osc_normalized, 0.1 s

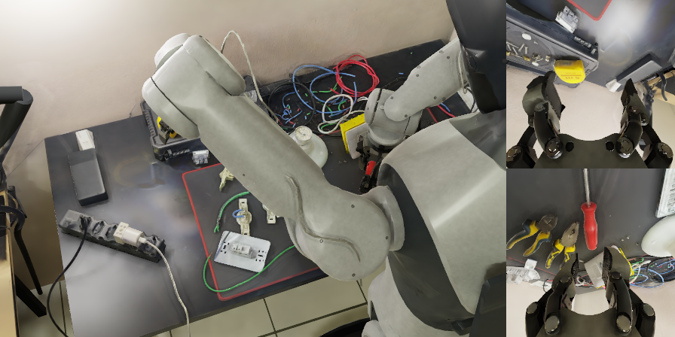R 300 -31 83, 14 -10 -98, 60 80 1, 33. L 488 394 169, 21 14 -97, -56 83 0, 84. Camera -300 470 1119, 54 -18 -82, -32 -95 0

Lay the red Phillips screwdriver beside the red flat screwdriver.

[0.003, -0.004, 0.002, 0.000, 0.000, 0.000, 0.44, 0.000, 0.000, 0.000, 0.000, 0.000, 0.000, -0.40]
